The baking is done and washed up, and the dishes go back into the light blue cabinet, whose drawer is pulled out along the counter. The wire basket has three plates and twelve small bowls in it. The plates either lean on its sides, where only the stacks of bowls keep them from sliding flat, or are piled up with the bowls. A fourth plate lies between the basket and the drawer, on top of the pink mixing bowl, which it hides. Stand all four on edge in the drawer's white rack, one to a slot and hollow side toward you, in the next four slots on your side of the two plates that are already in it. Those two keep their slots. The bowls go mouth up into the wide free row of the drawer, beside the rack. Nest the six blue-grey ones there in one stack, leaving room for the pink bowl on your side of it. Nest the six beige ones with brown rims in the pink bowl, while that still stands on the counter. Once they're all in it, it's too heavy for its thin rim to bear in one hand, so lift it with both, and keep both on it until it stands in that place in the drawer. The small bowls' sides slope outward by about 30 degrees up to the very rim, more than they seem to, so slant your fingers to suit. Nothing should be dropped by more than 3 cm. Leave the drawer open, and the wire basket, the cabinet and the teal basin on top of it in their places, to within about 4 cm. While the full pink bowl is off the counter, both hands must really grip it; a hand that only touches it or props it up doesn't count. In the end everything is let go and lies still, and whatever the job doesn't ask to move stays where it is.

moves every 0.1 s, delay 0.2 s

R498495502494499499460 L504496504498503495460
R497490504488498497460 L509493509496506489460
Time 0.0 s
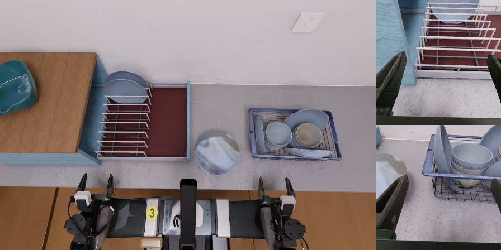C568 R584707284502509600600497498088 L418708287501511599600498499089

R495483512480497496460 L517487517492509483460
R494481518474496496475 L522485522489511480475
R496483526471497497488 L526487527487511479487
R496486530470496498500 L533489528486513479500
R497492536469496500500 L537494529484511480500
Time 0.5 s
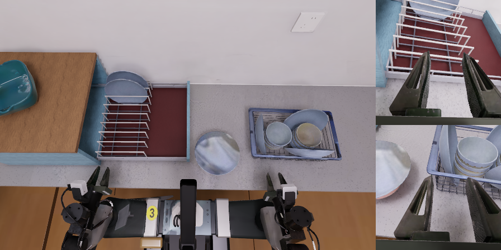C568 R581699288498534594600492505032 L426702294518519597595470488032

R498495541469496501500 L548497529483513481500
R503503545469497503500 L556504527481513482500
R503507548469496505500 L559508526481511483500
R508516550469498506500 L565515520480511485500
R508522551470497508500 L568521515479510487500
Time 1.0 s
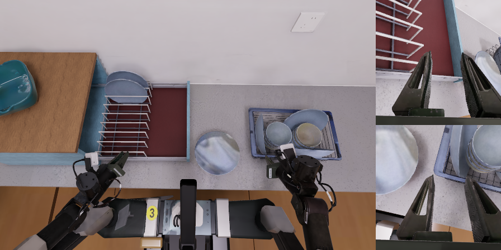C568 R579694302489568572598497518031 L444699306541532585576436487030

R509525542475499508500 L569526507480509489500
R509524534480500507500 L569529501480508491500
R506516518488500504500 L567533493481508492500
R504508508495501501500 L566535488482507493500
R502503501 L562539480482506496500
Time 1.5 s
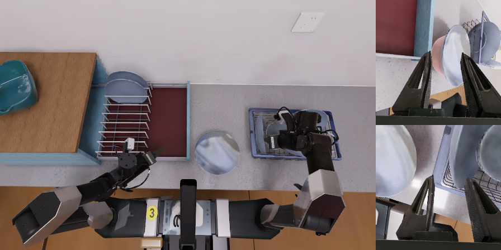C568 R582700321477589539597516521031 L476708312562545564556417504030

L559541476483505497500
L545534477487505498500
L533528481491504499500
L517514490495502500500
L506505496
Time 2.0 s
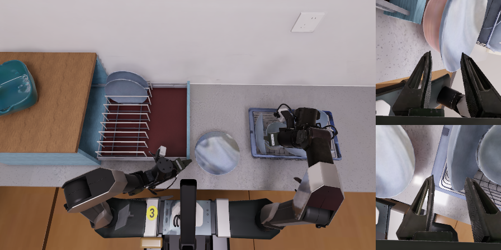C568 R583702323476590535596518520031 L506726302571555543548417526030

hold
hold
hold
R498507503 L504504502500500499500
R497514506500501501500 L508508504501500498500
R496518507 L509512505
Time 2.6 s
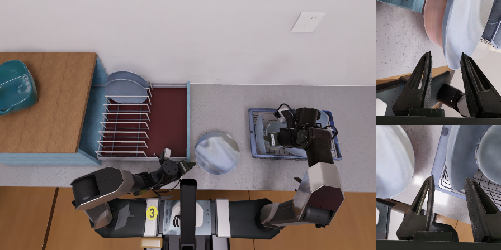C568 R583702323476590536597518519031 L509728300572556541548417528030

R496519507 L508514505499501499500
R494521507 L510513506
R493523507 L512513510
R493522506 L512513509
R493521506 L511511509
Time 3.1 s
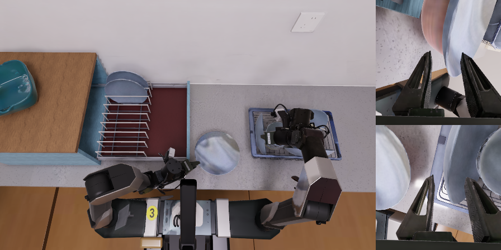C568 R582710327476590537597519518031 L514732302574554541546416528030

R495515504500499500488 L507508506500500501488
R496509501500499500488 L504505504500499501487
R498504501500499500475 L501502503500499500475
R498502501500499500481 L500502501500500500481
R498501501500500500494 L498502500500500501494
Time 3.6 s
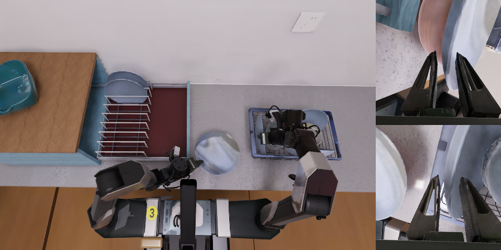C568 R580716329476590536597519518013 L518735305574553541546415528012

R498502499 L498503500
R498502499 L498490500
R498502498 L499478500
R498501498 L500470501
R499499498 L503465502502500497497
